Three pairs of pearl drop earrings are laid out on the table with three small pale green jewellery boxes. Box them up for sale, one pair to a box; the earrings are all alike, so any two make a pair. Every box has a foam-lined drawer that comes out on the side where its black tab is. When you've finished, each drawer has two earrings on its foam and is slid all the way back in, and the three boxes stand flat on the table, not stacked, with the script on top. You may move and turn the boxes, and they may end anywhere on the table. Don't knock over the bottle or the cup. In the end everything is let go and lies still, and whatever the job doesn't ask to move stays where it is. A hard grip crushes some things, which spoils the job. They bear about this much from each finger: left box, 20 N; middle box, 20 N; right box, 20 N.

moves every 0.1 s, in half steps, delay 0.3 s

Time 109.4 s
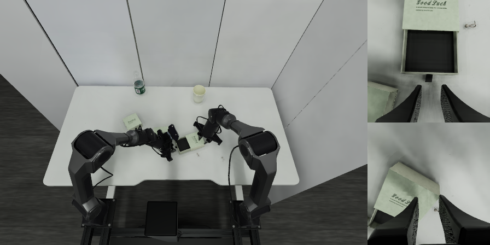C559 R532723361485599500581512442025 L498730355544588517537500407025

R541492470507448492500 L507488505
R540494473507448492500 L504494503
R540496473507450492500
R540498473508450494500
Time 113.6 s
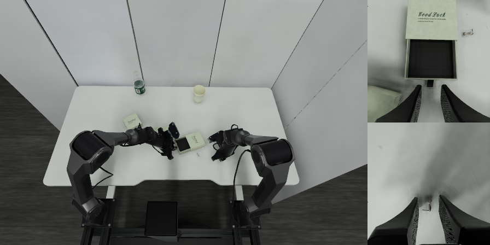C559 R559734343498600500584502554025 L499727356546587519537501407025

R499508498
R499508498497500499480
R499506498497500499480
R500506500497500499492
R502506499
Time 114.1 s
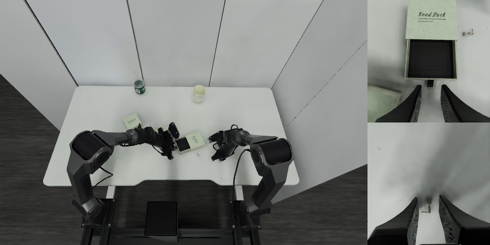C559 R559735344498600500584502554014 L499727356546587519537501407025

R502506499
R502506499
R502506499
R502506499
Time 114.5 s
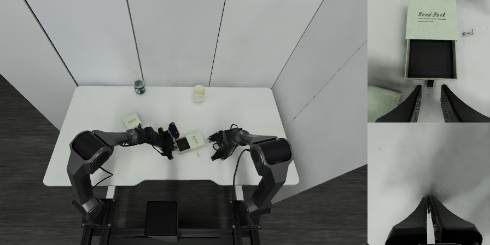C559 R559735344498600499584502554004 L499727356546587519537501407025

R502506499
R502506499
R502506499
R502506499
R502506499
R502506499
R499484498 L497482499
R496460500 L495466498
R473444505500504500500 L477468490500496500500
R452430512504508503500 L457478482498494501500
R445434511505510504500 L450492477497492499500
R434444512505510504500 L453502475496494502500
R425452512503512505500 L458504477
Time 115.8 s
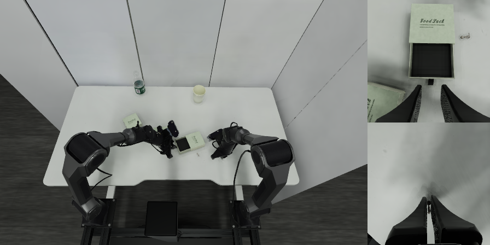C559 R557731344499600499584502554004 L497722356546586520537502407025

R415456515504514507500 L462504479498496501500
R411468515504514507500 L474504484
R409482511501514506500 L486506491
R406492510500514504500 L495506494
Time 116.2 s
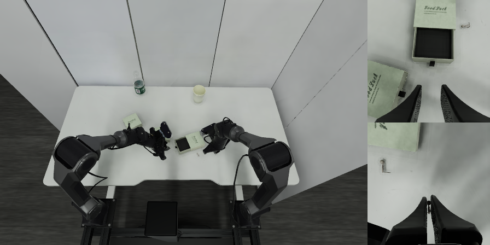C559 R547723348498600502586501550004 L490720353545587521540501409025

R435494505499512503500 L495506494
R436494506500512504500 L495506494
R429492507500512504500 L496506493
R414492513501514506500 L497504495
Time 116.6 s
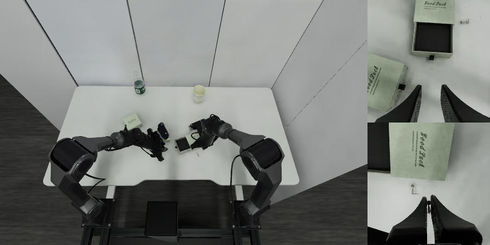C559 R533721351496600505589502545004 L488720352545587521541501409025

R437492504500510504500
R437496504500510504500
R429498507500510504500
R432498508502512504500
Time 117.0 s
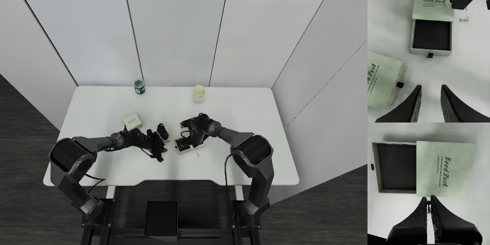C559 R521722354494600506591503541004 L488721351545587520541500409025

R451514501501508502500
R474530498
R487534498
R493528499
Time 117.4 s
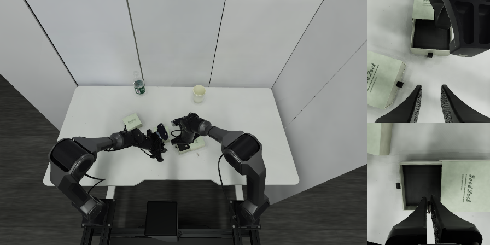C559 R510724355493599508593504536004 L488721351545587520541500409025

R495512498
R495504496
R495498496501500502512
R495496496501500502512
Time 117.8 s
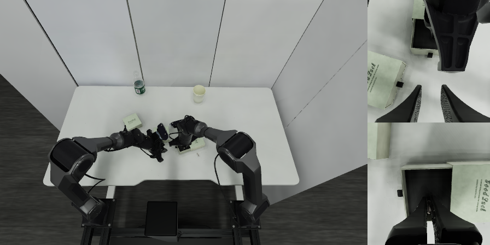C559 R510729355494600507594503535004 L488721351545587520541500409025

R497496495500500500507
R497496495
R497496495
R498496496
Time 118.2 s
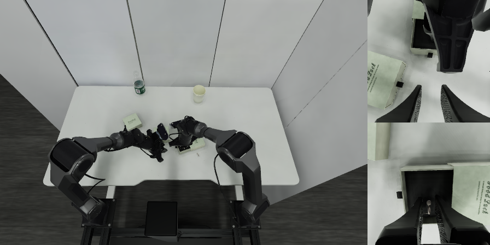C559 R510730355494600507594503535015 L488721351545587520541500409025

R501496497
R502496499
R502484499
R500472500
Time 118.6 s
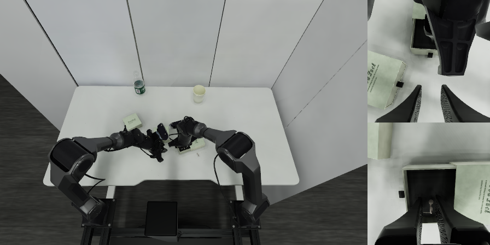C559 R509730355494600507594503535015 L488721351545587520541500409025

R498464501
R497462504
R496464505
R495468507
R495470507
R494468505
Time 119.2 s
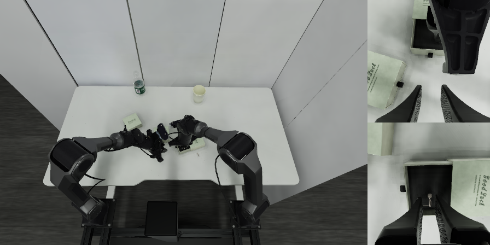C559 R510726354494600506594503535015 L488721351545587520541500409025

R496470505
R496474505
R496482505
R494486505
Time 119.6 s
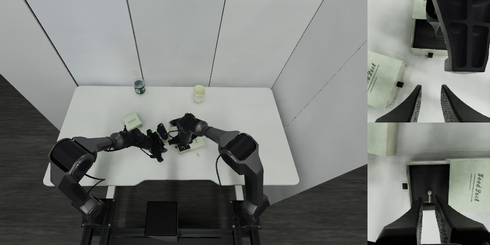C559 R510723355494600506594503535015 L488721351545587520541500409025

R495486507
R495486507
R494488505
R496490505
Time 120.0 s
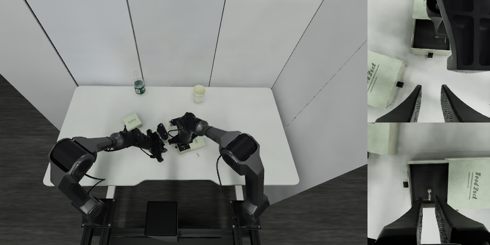C559 R510722354495600506594503535015 L488721351545587520541500409025

R497494504
hold
hold
hold
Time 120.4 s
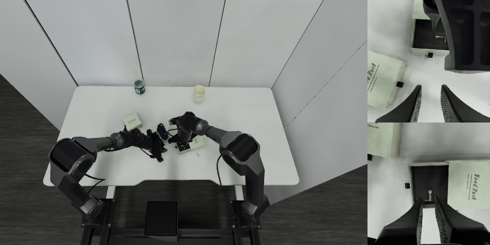C559 R509721355494600507594503535015 L488721351545587520541500409025

hold
R523506488497500499509
R547512478495500498509
R567518468493498495505
R571522468492498493500
R562520472493500495500
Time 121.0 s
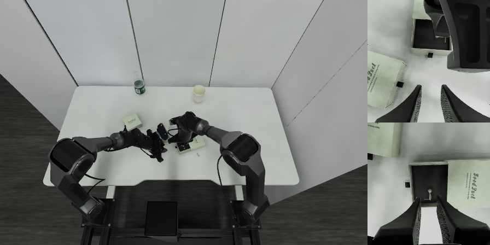C559 R512720353495600506593503535024 L488721351545587520541500409025

R550516479
R536512486497500499500
R527518491
R520522492497498499500
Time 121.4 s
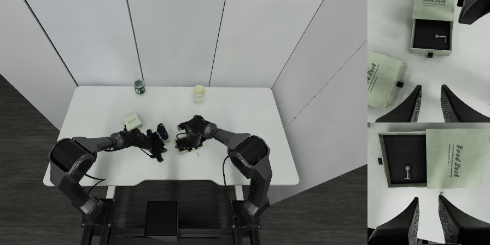C559 R522722348498600502593501536024 L488721351545587520541500409025

R519524493
R517522493
R515522494497500499500
R515522494
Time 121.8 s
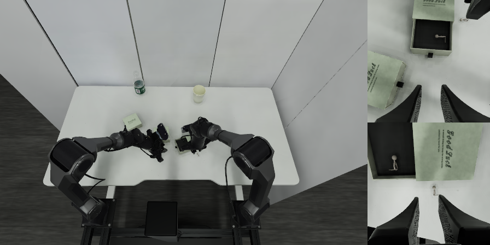C559 R525724347499600501593501536024 L488721351545587520541500409025

R515522494
R515522494497500499500
R512516496
R507512496
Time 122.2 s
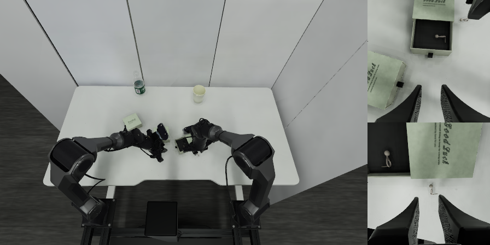C559 R527726346499600500593501537024 L488721351545587520541500409025

R507512496
R507512496
R505512497
R504510498
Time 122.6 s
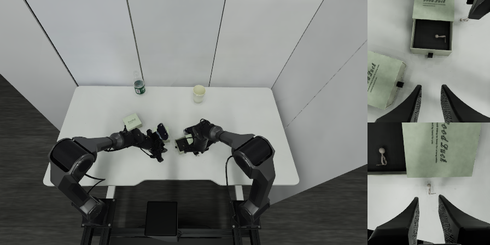C559 R528726346499600500593500537024 L488721351545587520541500409025

R502508499
R501506497
R501506497
hold
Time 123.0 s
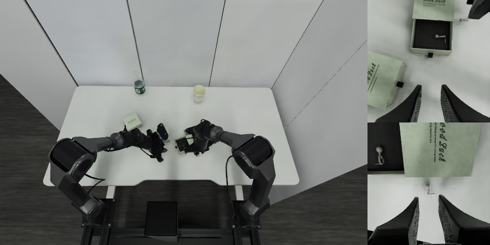C559 R528727346499600500593501537024 L488721351545587520541500409025

hold
hold
hold
hold
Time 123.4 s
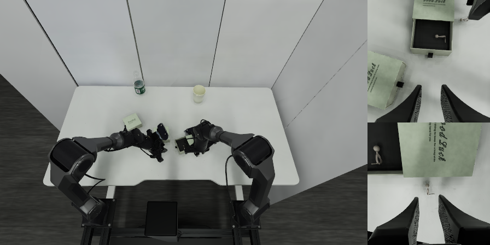C559 R529728345500600500593500537024 L488721351545587520541500409025

R497510506
R494520510
R491522514
R492518515
R490514516
R492512515
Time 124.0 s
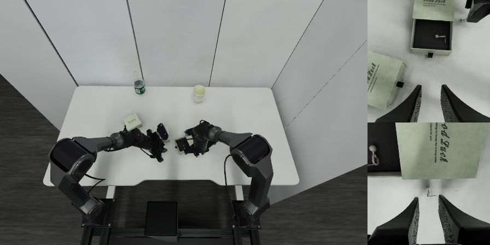C559 R529731345501600498593500537024 L488721351545587520541500409025

R493506513
R495506512
R494508510
R494512510
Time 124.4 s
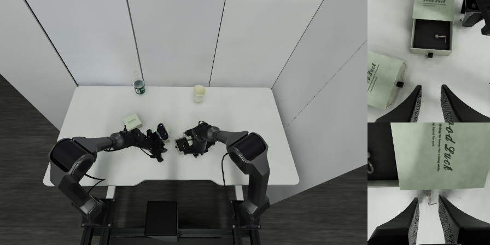C559 R528734346501600498593500537024 L488721351545587520541500409025

R496508509
R496506509
R496506509
R496506509
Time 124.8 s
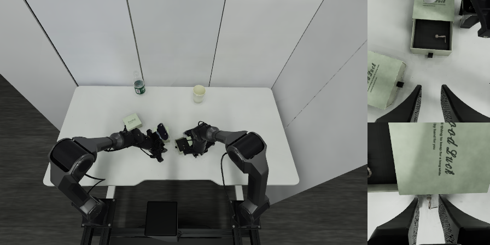C559 R528735347500600499593500537024 L488721351545587520541500409025

R495506507503502501481
R495506507503502501481
R499506507500502500492
R501504506
R501504506
R500504504
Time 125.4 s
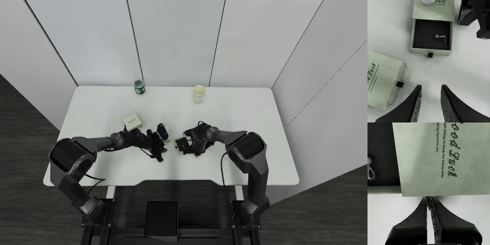C559 R527735347499600499593501536004 L488721351545587520541500409025

R502504504
R502504504
R502504504
R502504504
R502504504
R502504504
R502504504
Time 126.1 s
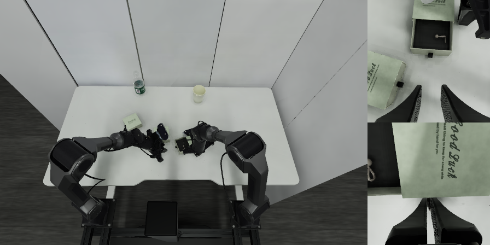C559 R527735347499600499593501536004 L488721351545587520541500409025

R502504504
R502504504502500499513
R502504504502500499513
R499504503502500499508
R496504500
R496504500
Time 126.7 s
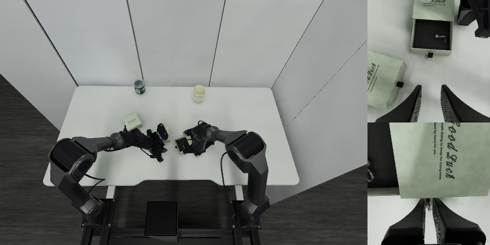C559 R528735348500600499593501535016 L488721351545587520541500409025

R496504500
R496496500
R496488500
R494488505
R492490511
R491496509
R496502505
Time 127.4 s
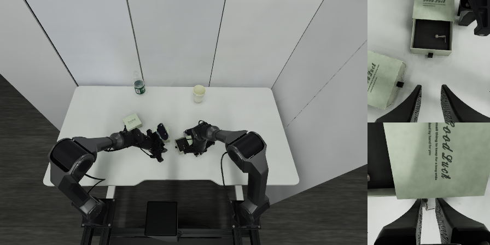C559 R528735348500600499594501535016 L488721351545587520541500409025

R496506500
R497504499
R499504498
R499504498500498500489
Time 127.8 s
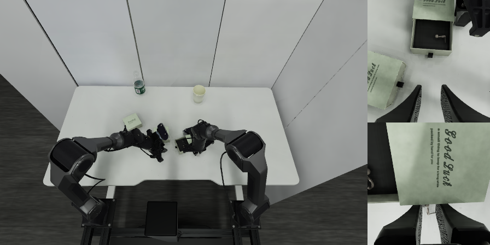C559 R527735349499600499594501535016 L488721351545587520541500409025

R499504498500498500489
R499504498
R501504497
R501504497
R501504497
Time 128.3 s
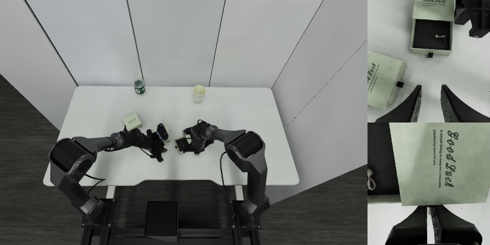C559 R526735349499600500594501535004 L488721351545587520541500409025

R501504497
R501504497
R501504497
R501504497
R501504497
R501504497
R501504497
R501504497
R502478495
R503454494
R503438494499502498500
R498422496500506500500
R495426503504522503500
R495436503505536504500
R490448503503546505500
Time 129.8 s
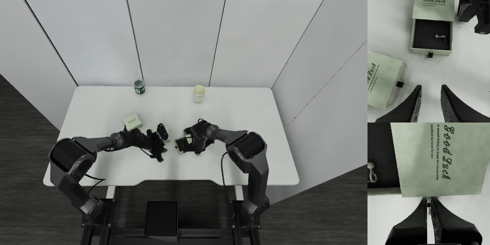C559 R527731348500600498594500535004 L488721351545587520541500409025

R487454505503550505500
R481460507504552507500
R475464508504552507500
R470470511504552507500
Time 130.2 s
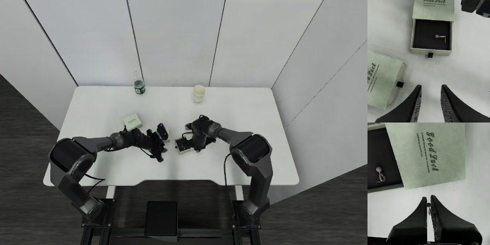C559 R526725349500600499598500517004 L488721351545587520541500409025

R468474512504552507500
R467480510501550506500
R469484509500550504500
R469486509498550505500
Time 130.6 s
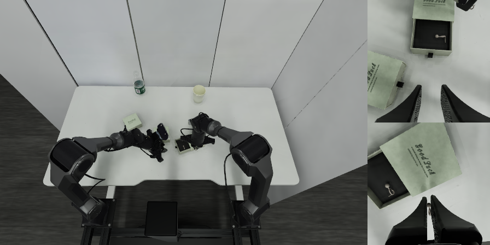C559 R523722352498600502599502488004 L488721351545587520541500409025

R468486508500550504500
R468486508500550504500
R466486509500550504500
R466484509501552506500
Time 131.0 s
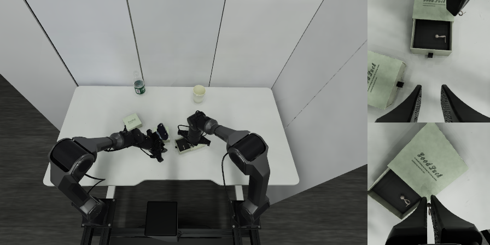C559 R518722355497600503591504458004 L488721351545587520541500409025

R468484508501552506500
R469486509500550504500
R469486509500550504500
R469488509500550504500
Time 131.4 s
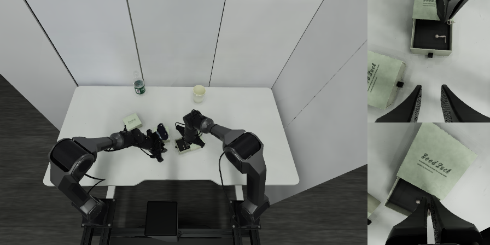C559 R513722358497600505577506437004 L488721351545587520541500409025

R471488509500550504500
R472490508500548504500
R477492508500548504500
R482508505501532502500
